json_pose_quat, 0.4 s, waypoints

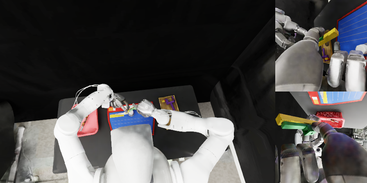R 430 -19 256, 40 42 -81, -72 -40 -57, 15, tips -46 -82 193, -43 -106 194, -26 -77 96, -8 -80 90, 10 -87 79. L 426 50 224, -78 -42 -45, 54 -11 -83, 39, tips -50 72 195, -49 121 196, -25 79 99, -6 81 93, 14 87 83. Camera 62 -8 1295, 43 -3 -90, -9 -100 -1
{"right": {"position": [0.430, -0.019, 0.256], "rotation": [0.297, -0.833, 0.460, -0.079], "gripper": 0.015, "thumb": [-0.046, -0.082, 0.193], "index": [-0.043, -0.106, 0.194], "middle": [-0.026, -0.077, 0.096], "ring": [-0.008, -0.080, 0.090], "little": [0.010, -0.087, 0.079]}, "left": {"position": [0.426, 0.050, 0.224], "rotation": [0.182, -0.562, -0.641, 0.490], "gripper": 0.039, "thumb": [-0.050, 0.072, 0.195], "index": [-0.049, 0.121, 0.196], "middle": [-0.025, 0.079, 0.099], "ring": [-0.006, 0.081, 0.093], "little": [0.014, 0.087, 0.083]}}

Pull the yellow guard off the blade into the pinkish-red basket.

{"right": {"rotation": [0.296, -0.833, 0.460, -0.079], "gripper": 0.000}, "left": {"position": [0.418, 0.045, 0.218], "rotation": [0.184, -0.563, -0.639, 0.490], "gripper": 0.000, "thumb": [-0.044, 0.085, 0.190], "index": [-0.043, 0.105, 0.191]}}
